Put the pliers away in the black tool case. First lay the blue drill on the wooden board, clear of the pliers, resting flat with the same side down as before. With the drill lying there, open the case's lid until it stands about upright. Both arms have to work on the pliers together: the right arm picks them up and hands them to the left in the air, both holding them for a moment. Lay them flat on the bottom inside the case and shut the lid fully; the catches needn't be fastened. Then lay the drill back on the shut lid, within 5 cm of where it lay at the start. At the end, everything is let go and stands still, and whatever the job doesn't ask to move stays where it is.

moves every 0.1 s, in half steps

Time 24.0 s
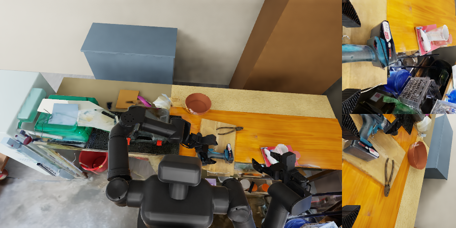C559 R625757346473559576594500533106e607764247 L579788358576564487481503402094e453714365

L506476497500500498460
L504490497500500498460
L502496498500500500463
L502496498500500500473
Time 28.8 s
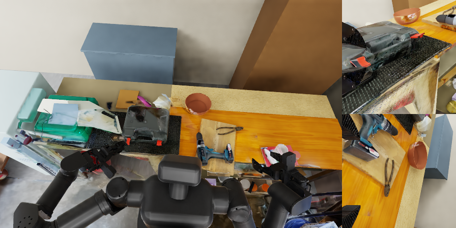C559 R625757346473559576594500533106e607764247 L439780367554558561453581465033e389710254

L493524497524484476500
Re504490487 L490524500525484478500
Re504488485 L492524499525484478500
R506500497 L492526499525484478500
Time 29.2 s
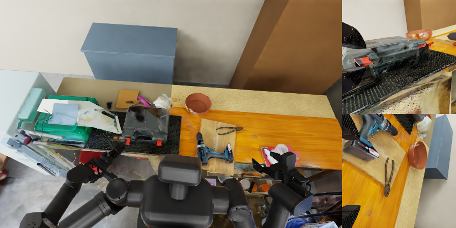C559 R625757346473560576594500533106e608763246 L438783367554535577470593479033e392716249

L493526497524486476500
L494524501524486476500
L494524503525484478500
L499520508519488483500
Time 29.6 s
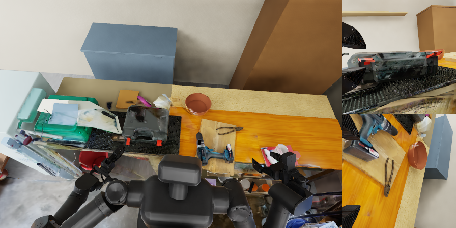C559 R625757346473559576594500533106e608763245 L436787368550511586487599495033e395726248

L502520512512492488500
L507512519505498495500
L512508522
Re502492489 L512502526
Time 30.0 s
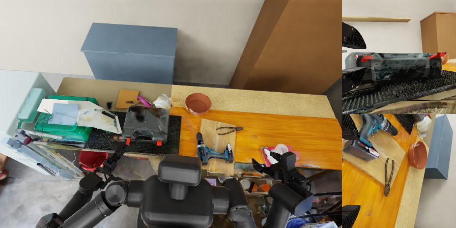C559 R625757346473559576594500533106e608763245 L438788371549506587490600499033e395731251

Re502490489 L512504524
L514504526
L514504526
L508502515500500498482
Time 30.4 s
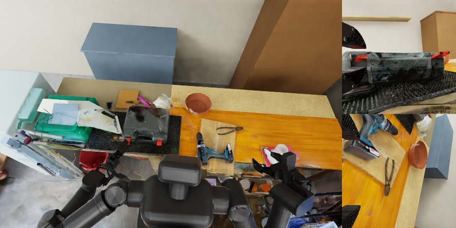C559 R625757346473560576594500533106e608762244 L441789376549505587491600499031e394735254

L501500506500500500482
L498502502500498500487
L500502500500500500495
hold
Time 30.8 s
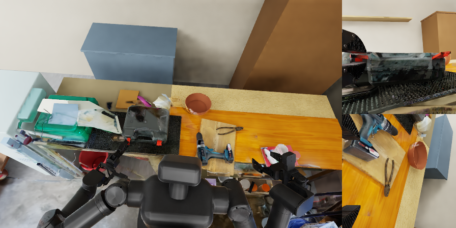C559 R625757346473559576594500533106e608762244 L441789376548505587491600499016e394735254

hold
hold
hold
R500504510500500498500 L500490502494498501500
R499506518499498496500 L503478504490498502500
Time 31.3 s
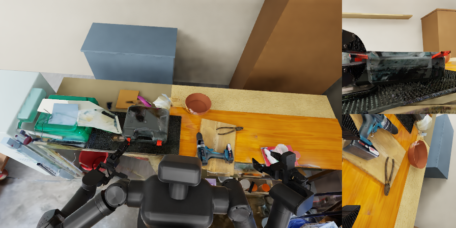C559 R626757347474560576594499533106e609761244 L441789377548509587490599496016e394734254

R496508523499496496500 L503466506492500499500
R498508523501496496500 L503466506492500499500
R498508523501496496500 L503466506492498499500
R498508523499498496500 L503464506492498499500
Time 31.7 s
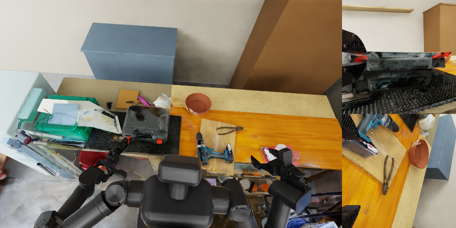C559 R626759352474561575594496535106e611761246 L441783378547515587490599488016e394730252

R498506523499498496500 L503464508492500501500
R498508523499496496500 L503464508492500501500
R498508523499496494495 L503464508492498499500
R496508523499496494495 L504464510492498499500
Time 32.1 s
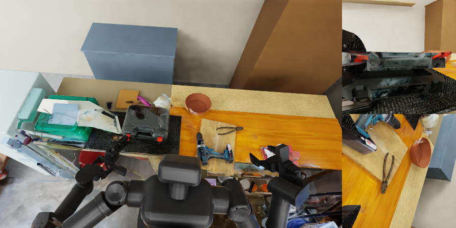C559 R626760356475562574593492537104e613760248 L442778379547522586490597480016e394727250

R496508523 L504464510492500501500
R497508521499498496500 L502464510494500501500
R497508521499496494500e517486503 L502466512494498499500
R495506521499496494500e519486503 L502468512492498499500
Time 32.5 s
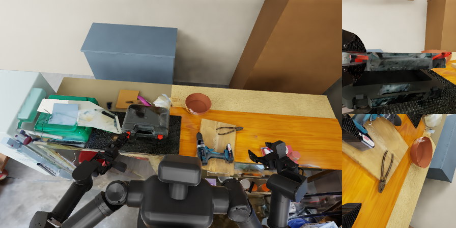C559 R625761360477563574592489539100e616759250 L442772381546528584490596473016e393725250

R497510519497496494500 L504466512492498501500
R495510519497496494500 L504466512494500501500
R497510519497496494500 L504468514494500501500
R495508521499496494500 L502468514494500501500
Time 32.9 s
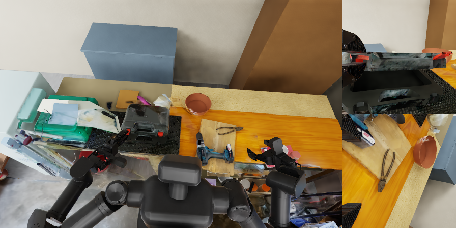C559 R625763364478566572590486541100e619757252 L443767383545534582489594467016e392724251

R495508521499496494500 L505466515494498501500
R495508519497496496500 L505466515494498501500
R497508519497496496500 L505466517494500501500
R497508521497496494500 L505468517494500501500
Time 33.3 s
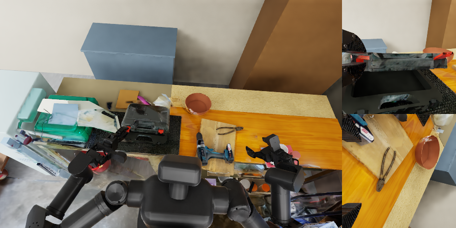C559 R625765367478567571589483543100e622755254 L443763386544540581489591461016e391723253

R495508521497496494500 L505466517496500501500
R495508519499496494500 L505468517496500501500
R497510517497496494494 L505468519494500501500
R497510517497494494494 L505468519494498501500
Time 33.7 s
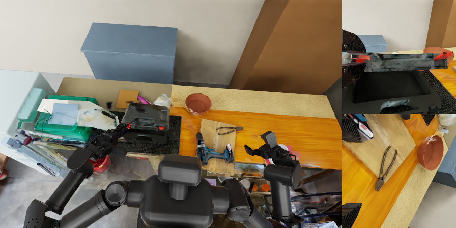C559 R624767372479570569586480547098e625753257 L444757389543545578489589455016e388723258

R497508519497494492495 L505468519496498501500
R497508519497496494500 L505470519494500501500
R495508519497496494500 L505470519494500501500
R495510517497496494500 L505470521496500501500
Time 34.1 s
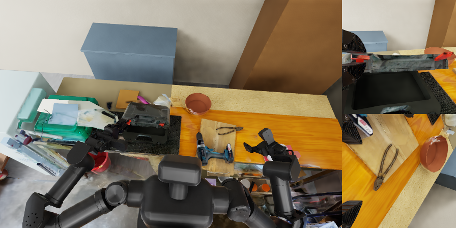C559 R624768375480572567584477550094e628750260 L445752393542549576489586450016e386723264

R495510517497494492500 L504472522496500501500
R497508517497494492500 L503472520494500501500
R497508517495496495500 L504474522494498501500
R495508517495496495500 L502472524496498501500
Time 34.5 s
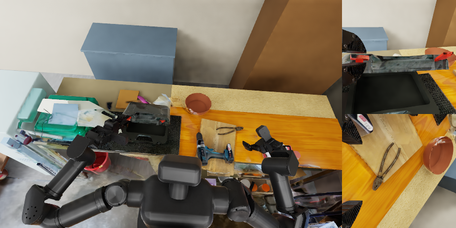C559 R623770379482575564581474553094e631747263 L445748397542554573488583446016e384721271

R494508515497494492500 L502474522496498501500
R494510515497494492500 L502474522496498501500
R496510515495494495495 L502476524496500501500
R494508515495494495495 L502476526496500501500
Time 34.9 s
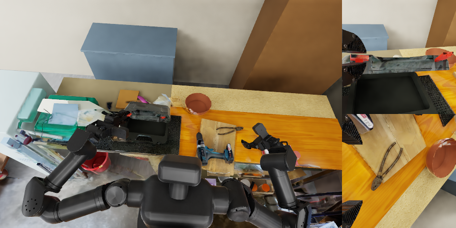C559 R623772382483577561577472557093e634744267 L446744401541557571488581442016e382719279

R495508517495494493500 L502476526494498501500
R494510515497494492500 L502476524494498501500
R494510515497494492500 L502476524
R494510515495494493500 L500478526496498501500
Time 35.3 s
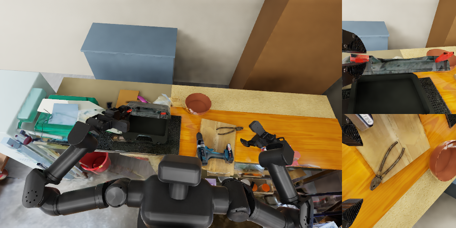C559 R622774385485580558573470561090e637740271 L447741406540560569488578439016e381716287

R494508515495494493500 L500480526
R494508513495494493500 L502478526496498501500
R494508513495494493500 L502480526494498501500
R494508515495494493500 L502480528
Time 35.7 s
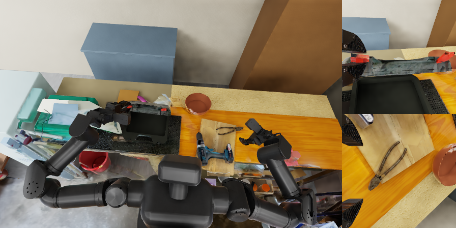C559 R621775387487583554569468565090e640735275 L447738411539563567488575435016e381713294

R494508513495494493500 L502482526496500501500
R494508513495494493500 L500482526494498501500
R494508513495492493495 L501480528496498501493
R496508513495492493495 L501482528496498501493
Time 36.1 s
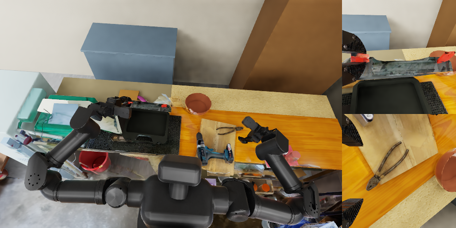C559 R620777390489585551564467570088e642730280 L448735416538566564488573432014e381709301

R496508513495494493500 L501484528496498501495
R494508513495494493500 L501484528
R494508513494492491500 L501486528496498501500
R496508513494492491500 L501488528496498501505
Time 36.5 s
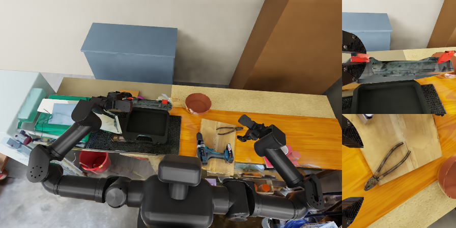C559 R619779392491588547558467574085e643723285 L448733421537568563488571430014e383706308

R496508513495494493500 L501488528496498501500
R496506513495494493500 L500488526
R494506511494492491500 L501490528496498501500
R494506511495492493500 L501490530
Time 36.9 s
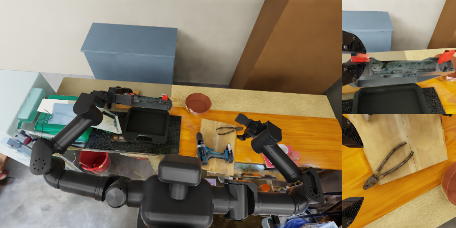C559 R619780395495590543552466578085e643722291 L449731427536570561488569428014e385703314

R490508512493492493500 L501490530496498501500
R492508513493492493500 L501492528
R488510512495492495495 L501492528
R490508512495492493495 L499494531498498500500
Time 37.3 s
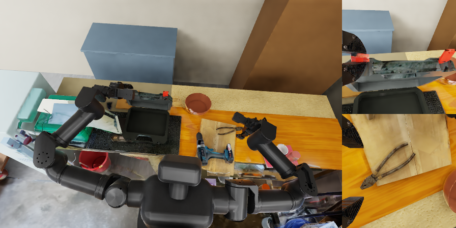C559 R618782397497592539547467582084e642725295 L449729432536572560488567427013e387700319

R489510510493492493500 L499494531496498501500
R488510512493492493500 L499496529
R490508512493492493500 L499496529498498500500
R487508510493490493500 L499498531496498501500
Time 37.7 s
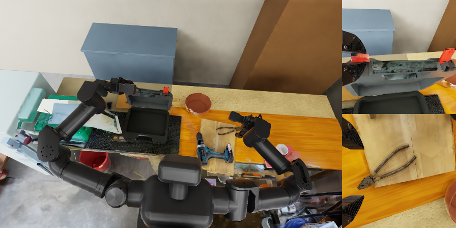C559 R616784399501594533539469587080e640728301 L450728439535573559488565425013e390698325

R489508510494490491500 L499498531
R489510510494490491500 L499498531
R489510510493490493500 L499500529498498500500
R489510510493492493500 L499502529
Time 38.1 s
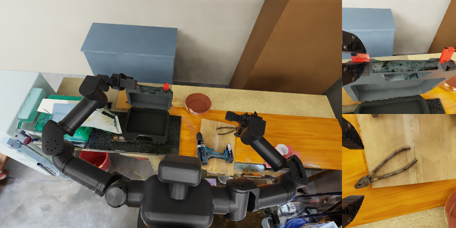C559 R615786400505596529532471590080e638729306 L450728444534574558488564424013e394696330

R489508510492492491500 L499502529496498501500
R489510508492490491500 L499502531
R489508510493490493495 L499504531
R489508510493490493495 L499506529498498500500
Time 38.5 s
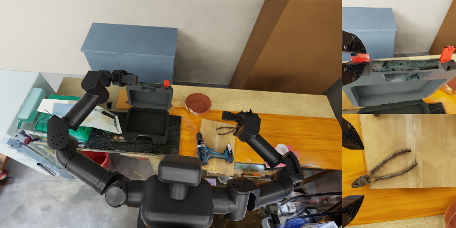C559 R613788402509597524524474594078e636730310 L450728451533575557488563423013e398695335

R489508510492490491500 L499506529
R489508508492490491500 L499506529498498502500
R489508508492490491500 L499508529
R491508508492490491500 L499508529
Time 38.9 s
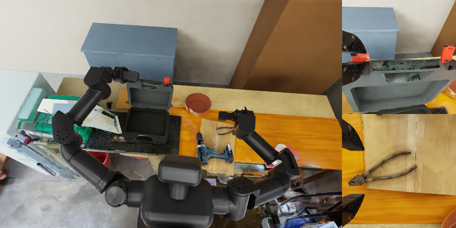C559 R612789403514597520516478596075e634731315 L450729456532576557488563423013e402694340

R489510508492490491500 L499510529498498500500
R489508508492490491500e492486524 L499510529
R489508508492488491500e492484524 L500510526
R493504509492488491500 L500512524500498502500
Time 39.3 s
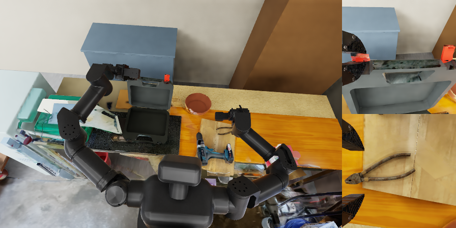C559 R610791405518597516507483598075e632730319 L451731462531576557488562423013e406694344

R491506506492490491500 L500512522
R491506506495492493500 L499510520
R491506506495492495500 L499510518
R495504505495494495495e493484517 L499510516
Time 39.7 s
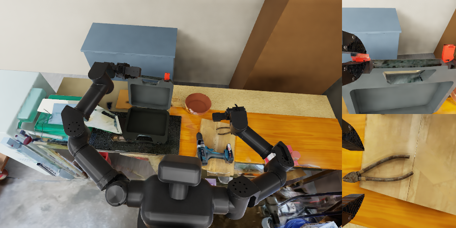C559 R609793405522597513500487599075e630730322 L451732466530576557488562423013e409695347

R495504505495494493495e495480517 L498510514
R497502505497494492500 L498510514500498500500
R494502503497494494500 L498510512
R494502503495494497500 L500508510
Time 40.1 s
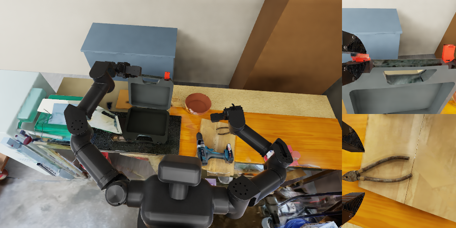C559 R608794406525596511496490599071e629727324 L451733469530576558489563423013e411695349

R494502503495496497500 L500508510
R494502503497496496500 L499508508
R494502503497496496500e498480511 L499508508
R496502503e498476512 L499508506500498502500
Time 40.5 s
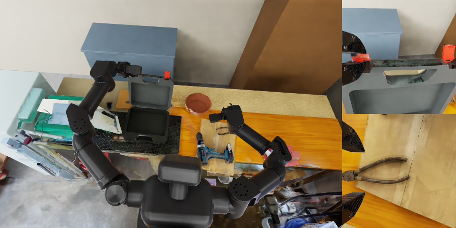C559 R607795406527596509493493600071e628726326 L451734471529576558489563423013e413695350

R501498504499496496500 L499508506
R498498502 L501506504
R496500503497496496500 L500506502
R495502505497496496500 L500504500
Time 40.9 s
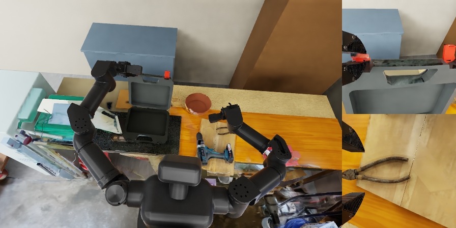C559 R607795407528595509491494599071e627724327 L451734472529576558489563423013e414696350

R494502503497496496500 L500504500
R496502501497496496500e494482513 L500504500
R494502503497494496500e494480513
R499498504497494494500
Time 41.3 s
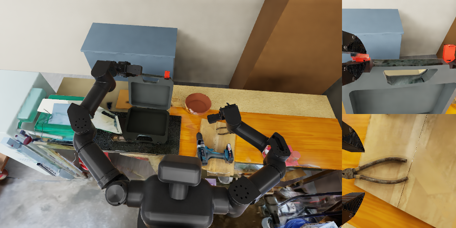C559 R607795407530595507488496599071e626722329 L451734472529576558489563423013e414696350

R496500503497496494500
R496502503497496494500
R494502503497496496500
R496502503495496497500
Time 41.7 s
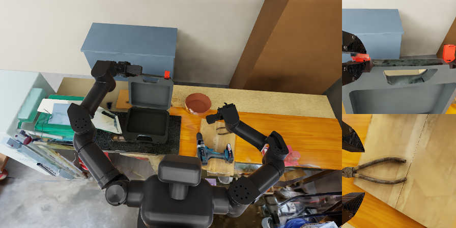C559 R606796407533594506485499599071e625722331 L451734472529576558489563423013e414696351

R496502503495494497500e494480513
R496500503e496478511
R501496504
hold
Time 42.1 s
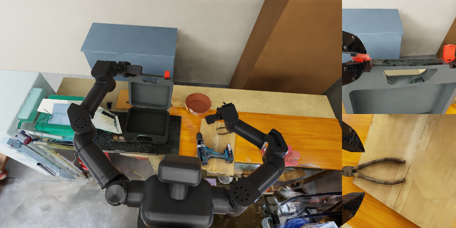C559 R606796408534594505483501598071e624720332 L450734472529576558489563423013e414696351

hold
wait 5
R502512500
R504522499
R506532497
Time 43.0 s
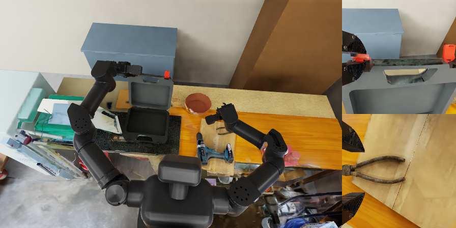C559 R606799408534594506483500598071e624720332 L450735472529576558489563423013e414696351

R506534497
R505534495
R503534495
R503532495
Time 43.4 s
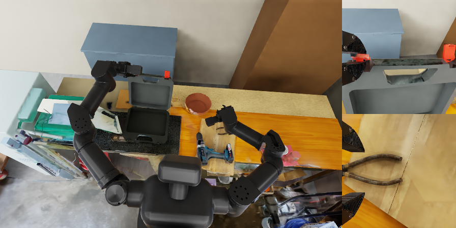C559 R607805408534594506483500599071e623723332 L450735472529576558489563423013e414696351

R504530497
R504522497
R499512496500500498460 L500500500500500500518
R499504496500500498460 L500500500500500500518
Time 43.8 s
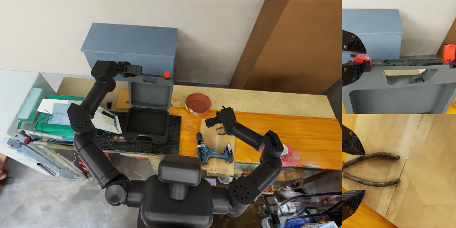C559 R608808408534594506483500599057e623724333 L450734472528576558489563423019e414696351

R497504496498500500460 L500500500500500500514
R500502498498500500460 L504502497498502500507
R500502498500500500460 L504502497
R500502498500500500460 L504502499
